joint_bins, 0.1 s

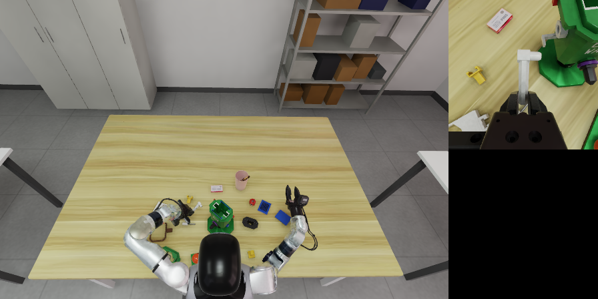R joints -28 -21 -49 -8 24 48 30, 374 -324 262, 100 0 9, -3 94 34, 37. L joints -105 74 -121 -10 88 -22 11, 316 135 131, 39 -39 -83, -75 -66 -4, 11. Camera -130 5 1116, 65 -2 -76, 0 -100 3

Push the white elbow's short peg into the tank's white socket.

128 128 128 128 128 128 128 108 142 122 130 130 128 146 121 0
